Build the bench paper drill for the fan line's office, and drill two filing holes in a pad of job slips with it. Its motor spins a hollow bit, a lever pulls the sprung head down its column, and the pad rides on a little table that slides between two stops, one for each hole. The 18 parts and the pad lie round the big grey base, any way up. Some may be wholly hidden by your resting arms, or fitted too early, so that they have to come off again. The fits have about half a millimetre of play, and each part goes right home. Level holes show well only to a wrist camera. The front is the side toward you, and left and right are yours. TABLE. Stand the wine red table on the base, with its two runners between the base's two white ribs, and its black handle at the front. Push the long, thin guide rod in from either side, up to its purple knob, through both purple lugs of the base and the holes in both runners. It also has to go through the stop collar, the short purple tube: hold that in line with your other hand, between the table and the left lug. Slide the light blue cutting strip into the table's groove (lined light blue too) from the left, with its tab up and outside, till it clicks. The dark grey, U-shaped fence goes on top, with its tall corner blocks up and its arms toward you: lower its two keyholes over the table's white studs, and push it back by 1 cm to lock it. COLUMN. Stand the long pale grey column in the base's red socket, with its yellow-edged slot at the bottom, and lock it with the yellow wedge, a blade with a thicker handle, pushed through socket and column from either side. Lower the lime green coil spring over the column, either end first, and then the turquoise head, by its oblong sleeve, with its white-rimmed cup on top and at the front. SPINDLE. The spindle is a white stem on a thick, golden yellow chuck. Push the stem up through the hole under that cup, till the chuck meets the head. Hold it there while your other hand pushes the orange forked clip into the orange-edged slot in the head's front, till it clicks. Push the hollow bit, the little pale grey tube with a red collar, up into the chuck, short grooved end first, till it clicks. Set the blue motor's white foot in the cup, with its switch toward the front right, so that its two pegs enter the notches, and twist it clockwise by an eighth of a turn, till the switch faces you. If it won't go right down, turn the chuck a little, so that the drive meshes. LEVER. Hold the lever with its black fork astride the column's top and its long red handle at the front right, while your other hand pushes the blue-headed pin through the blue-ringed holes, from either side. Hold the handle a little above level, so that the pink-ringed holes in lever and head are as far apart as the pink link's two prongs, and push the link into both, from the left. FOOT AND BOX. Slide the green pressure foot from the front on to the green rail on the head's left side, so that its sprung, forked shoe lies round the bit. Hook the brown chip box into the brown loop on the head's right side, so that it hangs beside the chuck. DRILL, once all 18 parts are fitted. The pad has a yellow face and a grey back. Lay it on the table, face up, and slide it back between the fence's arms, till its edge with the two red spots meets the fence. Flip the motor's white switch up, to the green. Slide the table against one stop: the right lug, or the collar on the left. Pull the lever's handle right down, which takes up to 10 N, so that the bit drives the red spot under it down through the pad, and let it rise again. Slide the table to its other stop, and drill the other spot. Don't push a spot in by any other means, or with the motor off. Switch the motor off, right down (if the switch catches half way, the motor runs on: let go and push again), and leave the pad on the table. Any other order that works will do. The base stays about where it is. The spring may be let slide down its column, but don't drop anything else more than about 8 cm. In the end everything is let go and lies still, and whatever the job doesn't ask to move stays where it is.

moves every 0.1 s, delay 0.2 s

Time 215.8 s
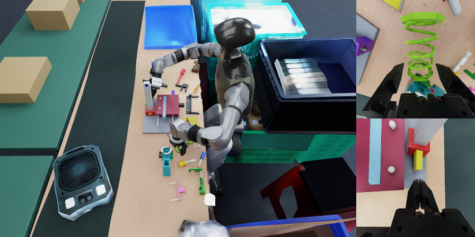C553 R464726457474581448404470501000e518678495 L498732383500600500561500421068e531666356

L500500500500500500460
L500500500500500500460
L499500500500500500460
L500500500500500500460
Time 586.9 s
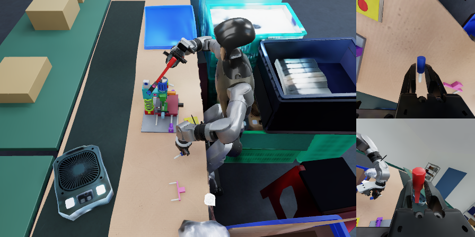C553 R489652433470478407421451537020e534676507 L504727376500600501555501417015e536655357

L496497500
L496497501
L497498500
L497499500
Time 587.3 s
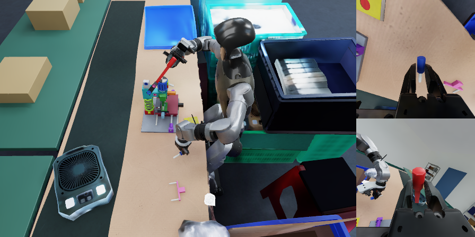C553 R489652433470478407421451537020e534676507 L504726377499600500555501417015e536656357

L498499500
hold
hold
hold
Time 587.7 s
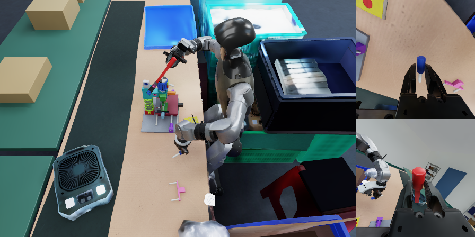C553 R489652433470478407421451537020e534676507 L503726377498600501555502417015e536656357

hold
hold
L502505499501500501490
L501505499
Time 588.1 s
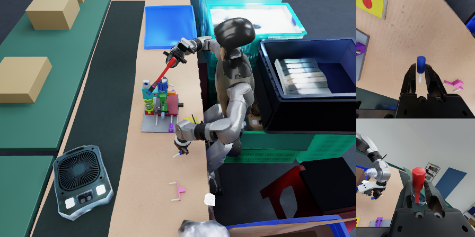C553 R489652433470478407421451537020e534676507 L503726377498600501555502417015e537656357

L500504499
L501501498
L501501499
hold
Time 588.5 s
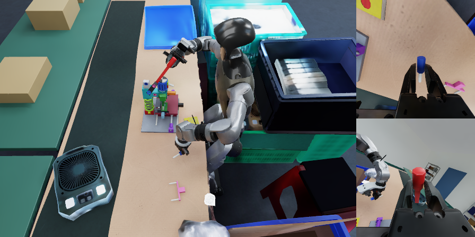C553 R489652433470478407421451537020e534676507 L503727377497600502555503417015e537656357

L501501498
hold
hold
hold
L501505499
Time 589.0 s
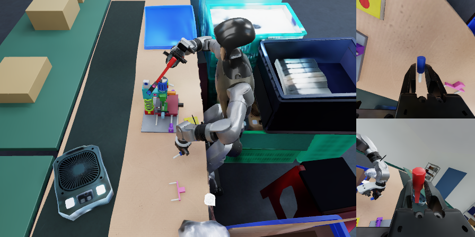C553 R489652433470478407421451537020e534676507 L504727377497600501555503417015e537656356

L501505499
L500502500
L497499502
L498499501
hold
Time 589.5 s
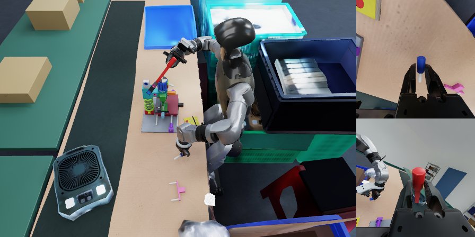C553 R489652433470478407421451537020e534676507 L504729376498600501556502417015e537657356

hold
hold
hold
hold
